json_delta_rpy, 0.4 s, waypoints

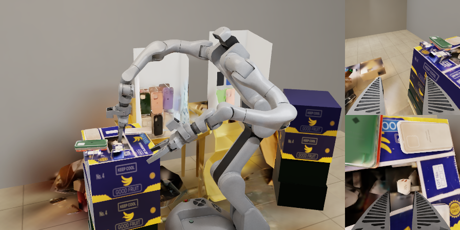R 594 -164 18, 14 -27 -95, -5 -96 26, 60. L 465 310 121, 78 -23 -58, -28 -96 0, 107. Base. Camera 645 1652 815, -19 -92 -34, -98 21 0

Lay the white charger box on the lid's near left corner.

{"right": {"position": {"x": 4.7, "y": -14.9, "z": -47.1}, "rotation": {"roll": -0.3, "pitch": 0.0, "yaw": -1.2}, "grip": 0.46}, "left": {"position": {"x": 0.0, "y": -0.1, "z": -0.1}, "rotation": {"roll": -0.1, "pitch": 0.1, "yaw": -0.1}, "grip": 0.90}}
